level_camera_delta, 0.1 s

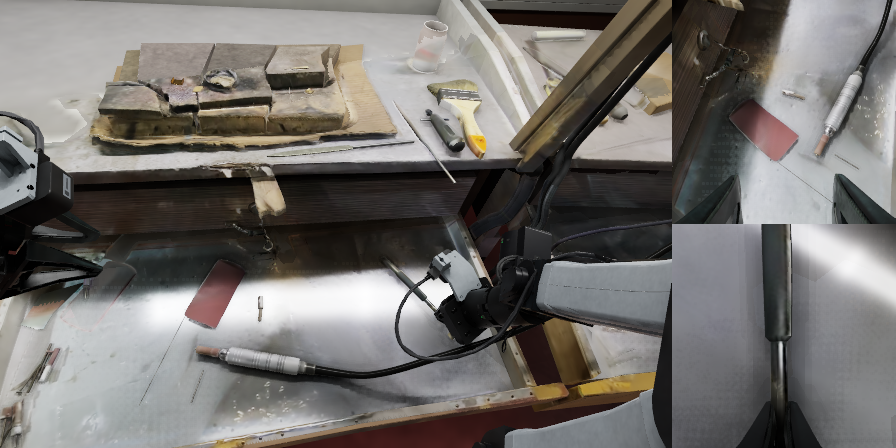R 250 590 242, -25 93 27, 81 5 58, 7. L -233 359 203, 65 71 27, 39 -1 -92, 45. Camera 622, 8 81 58, 99 -10 0

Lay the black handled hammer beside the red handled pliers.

R486473521512489501493 L500500500500500500501
